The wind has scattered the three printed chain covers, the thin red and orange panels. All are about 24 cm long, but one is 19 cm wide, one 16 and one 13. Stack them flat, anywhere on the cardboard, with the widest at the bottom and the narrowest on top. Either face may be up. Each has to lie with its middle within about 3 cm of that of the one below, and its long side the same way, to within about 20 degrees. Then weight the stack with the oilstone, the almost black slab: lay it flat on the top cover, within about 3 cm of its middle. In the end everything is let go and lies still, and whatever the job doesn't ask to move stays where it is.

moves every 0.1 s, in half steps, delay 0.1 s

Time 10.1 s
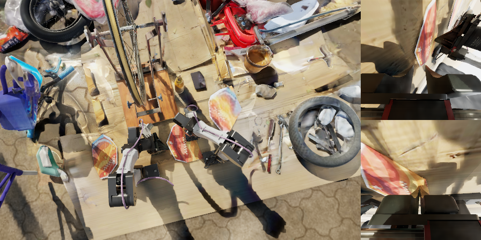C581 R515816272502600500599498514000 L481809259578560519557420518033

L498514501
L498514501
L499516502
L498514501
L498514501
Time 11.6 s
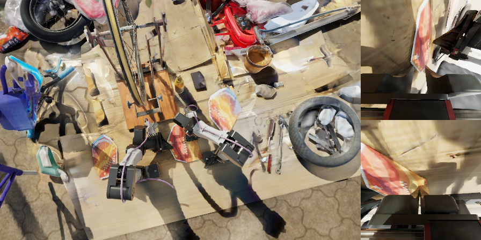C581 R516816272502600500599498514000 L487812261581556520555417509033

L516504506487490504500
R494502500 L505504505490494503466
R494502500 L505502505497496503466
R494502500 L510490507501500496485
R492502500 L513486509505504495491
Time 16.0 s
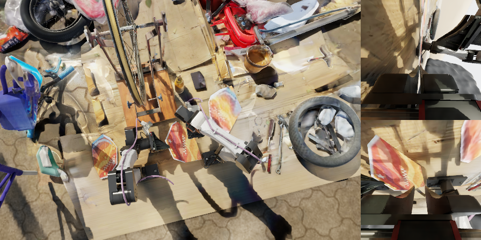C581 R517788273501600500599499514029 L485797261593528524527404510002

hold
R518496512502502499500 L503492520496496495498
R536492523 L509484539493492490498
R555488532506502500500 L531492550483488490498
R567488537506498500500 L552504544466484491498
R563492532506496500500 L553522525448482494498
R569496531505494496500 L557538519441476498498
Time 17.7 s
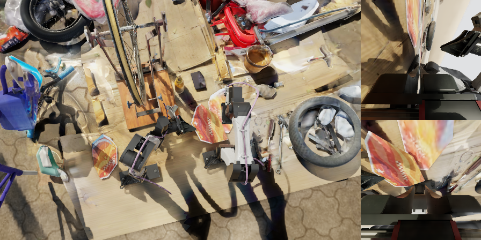C581 R557780291500599513600499501029 L519796285592526530524403509002

R549498526505490503500 L557518540491496507499
R561496531507494502500 L574516548493500506499
R554496529505492503500 L571514555495502504499
R544498523504490501500 L567516560497504503499
R537500521504490501500 L563516561497506505499
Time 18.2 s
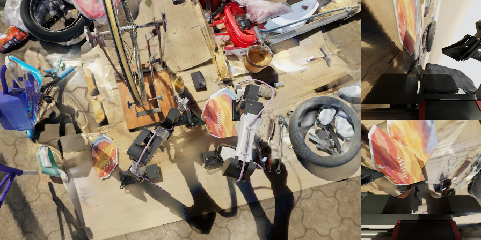C581 R570777295501598518600499501029 L533796295593528525526404509002

R521502517502492501500 L555516563497510505499
R510504512501494502500 L551514565501514502499
R501506510501494504500 L538516547502514501499
R499506511 L524528535501510502499
R498506509 L514538529499508502499
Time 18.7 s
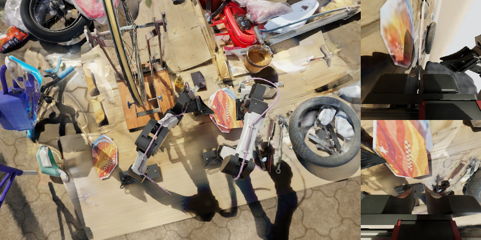C581 R573777297500598520600499505029 L544796308594528518527404507002

R498506509 L508552523496504509514
R498506509 L503562512495500518505
R500506508 L501562504496500522500
R500506508 L504560505500498523500
R500506508 L506560507502496522509
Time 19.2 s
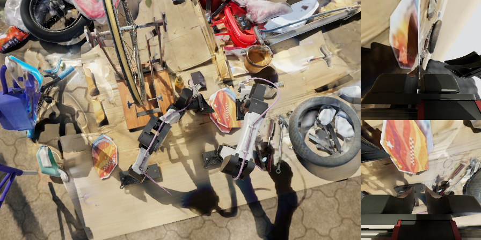C581 R573777297500598520600499505029 L545801310593535512534406510003

R498506509 L505564509502494522509
R498506509 L503564510502494522508
R498506507 L504562507500494523500
R500506506 L502552501500494516500
R500506506 L499540496503496512500
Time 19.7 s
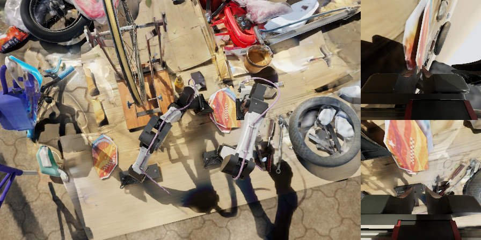C581 R573777297499598520600500506029 L544807311589544512543411510014

R499506504 L490536486501496510500
R499506504 L482536480500496508500
R499506504 L473534472498494509500
R499506504 L469522469498494509500
R499506504 L476494475500496506500
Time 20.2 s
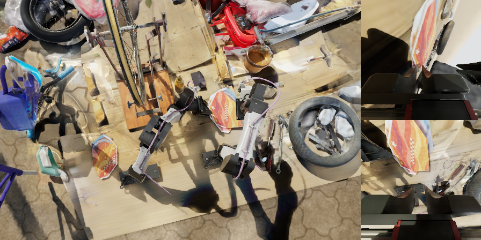C581 R573777297499598520600500506029 L542811308588547511546412511014

R499504502 L486472487505496505500
R499504502 L490472494505496503500
L490482494504494505500
L489494491498494507500
L490496493498494507500
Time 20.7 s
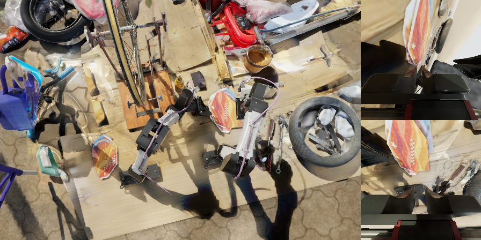C581 R573777298499598520600500506029 L541805307588546511545411509014

L490494494500494506500
L491492496500494506500
L491490498501494504500
L494492500501494504500
L494496500501494504500
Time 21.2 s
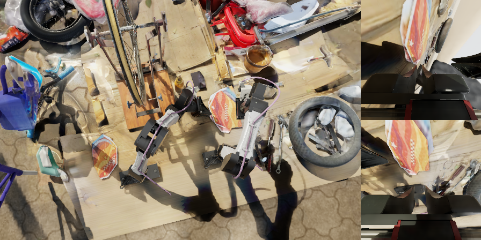C581 R573777298499598520600500506029 L541803306588547511546412510014

L494500500502494506500
L494502500502494506500
L494502500501494504500
L494502502501494504500
L494502502501494504500
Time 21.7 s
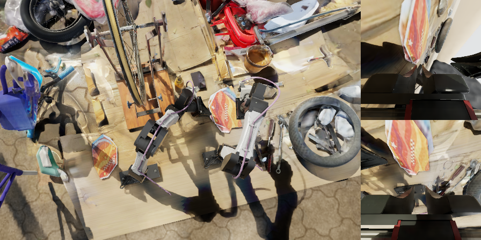C581 R573777298499598520600500506029 L540802306588547511546412510014

L494502502501494504500
L494502502501494504500
L494502502501494504500
L494504500501494504500
L494508500501496504500
L496510499
L498508499
L498508499
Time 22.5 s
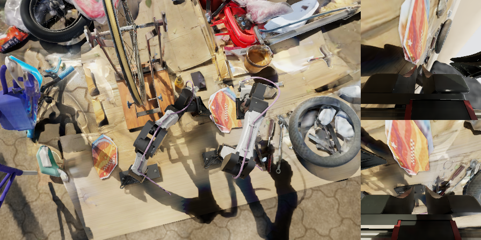C581 R573777298499598520600500506029 L540802306587547512546412509014

L498508499
L498508499
L498508499
L498508499
L499506498
L499504498
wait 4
R481506499499502502500 L492506477500498506500
R460510499499502504500 L482508459499498511500
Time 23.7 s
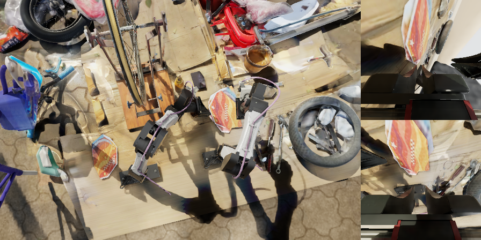C581 R573777298499598520600500506029 L540803306587548513547412510014

R438516494500502506500 L471510442499496517500
R428514493503506510500 L465510435501496518500
R433510492503508510500 L469512434501498518500
R431510490503510512500 L464516437501498518500
R426512488501510512500 L457518437500498521500
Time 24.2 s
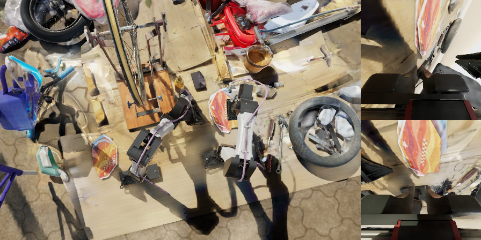C581 R562782297494598519600505507029 L531804294580557515556418513014

R419512485502510514500 L451518435500498521500
R443506489503510510500 L469512455502500514500
R442506487501510512500 L463510458502500514496
R436508487502508514500 L454514453500500516500
R422512482502508516500 L440514442499500519500
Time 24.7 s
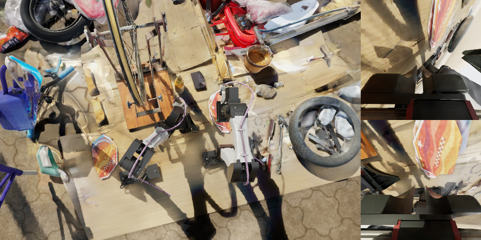C581 R548785295488597519599511506029 L522806283573566516564425515012

R444506487501508512500 L459508464502500514500
R444504485501510512500 L454508469502500514500
R436506487502508514500 L443512466498500515500
R422510482500506516500 L429512455497498518500
R446504484499508513500 L449508475499498513500
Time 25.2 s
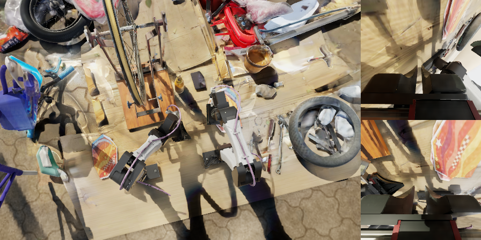C581 R535788293480596521598519506029 L511806272566574514572432516011

R445504482499510513500 L448508479501500512500
R436504485502508516500 L437512474498500515500
R424508482501506518500 L422512466497498518500
R450504483497508513500 L447508480501500512500
R449504481497508511500 L445508482501500510500
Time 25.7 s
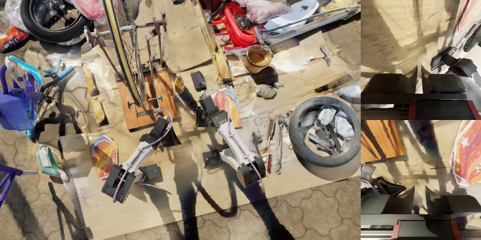C581 R521790290471593522596529507029 L497806266559579515577439519011

R439506482499508513500 L433510477497500513500
R428510479500506515500 L419512471496498516500
R452510484496510509500 L447508482501502512500
R453512482496510507500 L446506484501502512500
R443514483498510509500 L432508480498500515500
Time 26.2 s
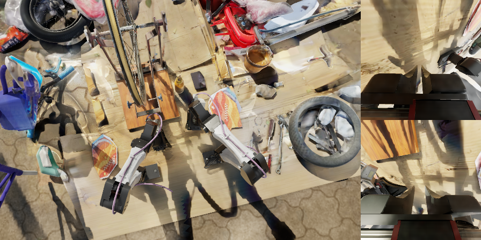C581 R508792287461590522592538506029 L485806261552584516581445522011

R432516480499508511500 L417508478497498518500
R459514487499512504500 L442508485499502513500
R459516487499512504500 L440506488499504513495
R448516485502512506500 L431504484496502516500
R436520480502512508500 L417500486497500518500
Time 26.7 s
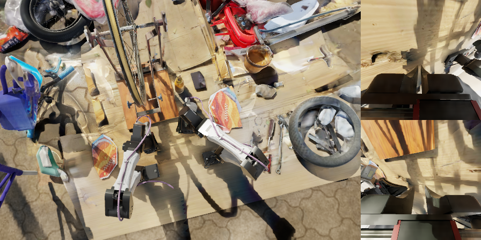C581 R495794283454586522589546506029 L471807257544588515584453528004

R461516488501512502500 L441498498502504514500
R462516490501514504500 L439490505504506513500
R449514489504514507500 L427484506502506516500
R436518480505512509500 L412482506501504518500
R461516488503514503500 L434488510502508514500
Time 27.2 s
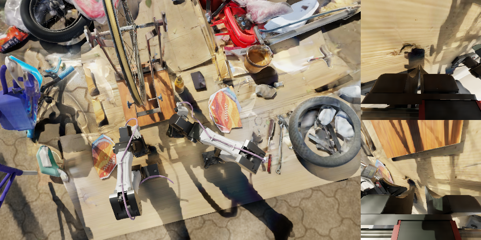C581 R482797278448582523585553505029 L457807254535592514586462534002

R462516492505514503500 L433488506497510513496
R450512491506514507500 L424486503496506514500
R436514485507514509500 L409484503494504516500
R456510492505514505500 L431486505497508513500
R451502497507514509500 L430486501495510512500
